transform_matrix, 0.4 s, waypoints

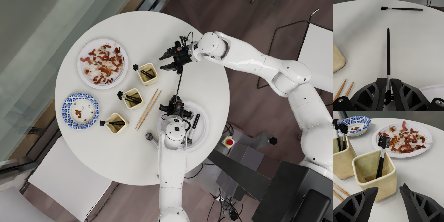R 614 -259 133, 64 47 -61, 53 -84 -10, 29. L 478 -165 69, 29 -66 -69, -95 -28 -13, 4. Camera 457 -30 1112, 3 -5 -100, -87 -49 0
right matrix: 0.558 0.531 0.637 0.614 0.260 -0.841 0.473 -0.259 0.788 -0.098 -0.608 0.133; gripper: 0.029
left matrix: 0.109 -0.950 0.291 0.478 -0.694 -0.282 -0.662 -0.165 0.712 -0.130 -0.690 0.069; gripper: 0.004

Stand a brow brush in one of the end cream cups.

right matrix: 0.681 0.419 0.600 0.585 0.231 -0.901 0.368 -0.316 0.695 -0.112 -0.711 0.129; gripper: 0.030
left matrix: -0.277 -0.933 0.231 0.505 -0.808 0.096 -0.581 -0.104 0.519 -0.348 -0.780 0.134; gripper: 0.000
